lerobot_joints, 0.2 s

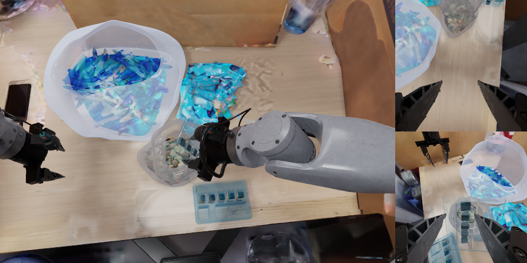R joints 11 -22 -32 -133 78 27 -2, 328 -35 231, 31 62 -72, 90 -43 2, 54. L joints -49 -45 88 -105 -59 3 -38, 349 293 163, 2 -23 -97, -100 -9 1, 70. Camera 94 -31 848, 41 -4 -91, -10 -99 0
{"right_j1.pos": 11.3, "right_j2.pos": -22.1, "right_j3.pos": -32.3, "right_j4.pos": -133.2, "right_j5.pos": 78.4, "right_j6.pos": 27.0, "right_j7.pos": -1.6, "right_grip.pos": 65, "left_j1.pos": -48.7, "left_j2.pos": -45.0, "left_j3.pos": 88.4, "left_j4.pos": -104.7, "left_j5.pos": -58.6, "left_j6.pos": 3.4, "left_j7.pos": -37.6, "left_grip.pos": 85}

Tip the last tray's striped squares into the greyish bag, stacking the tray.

{"right_j1.pos": 12.5, "right_j2.pos": -22.6, "right_j3.pos": -32.3, "right_j4.pos": -133.1, "right_j5.pos": 77.7, "right_j6.pos": 29.7, "right_j7.pos": -0.3, "right_grip.pos": 59, "left_j1.pos": -48.7, "left_j2.pos": -45.0, "left_j3.pos": 88.4, "left_j4.pos": -104.7, "left_j5.pos": -58.6, "left_j6.pos": 3.4, "left_j7.pos": -37.6, "left_grip.pos": 85}
